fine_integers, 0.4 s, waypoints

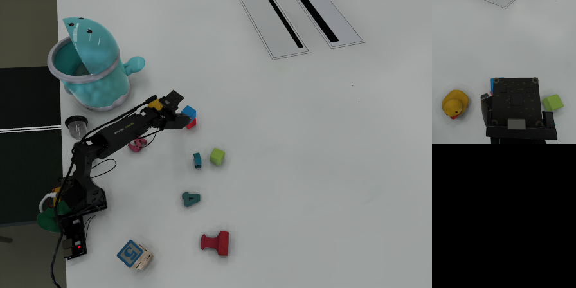R 205 104 75, 64 30 -70, 48 -88 6, 36. Camera 148 -200 523, 21 43 -88, 94 -34 6
20549,10363,7494,-26883,-7163,-11396,3570

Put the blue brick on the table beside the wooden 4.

20438,11468,7314,-26925,-8107,-10818,3648
